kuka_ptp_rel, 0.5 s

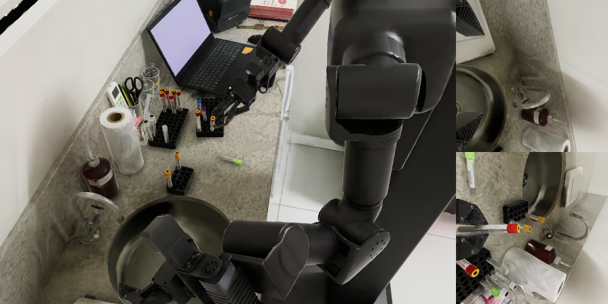R joints -13 -69 64 -112 -18 -11 -5, 349 -118 96, 57 70 -43, 82 -46 34, 12. L joints 3 8 47 -130 -31 47 -91, 376 442 241, 76 -31 -58, -38 -92 -1, 103. Camera 145 741 932, 12 -66 -74, -98 -18 0

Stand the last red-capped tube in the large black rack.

R: PTP_REL {A1 6.78, A2 5.13, A3 -0.61, A4 7.29, A5 -7.72, A6 -13.61, A7 -9.85}
R: GRIP(0.0)
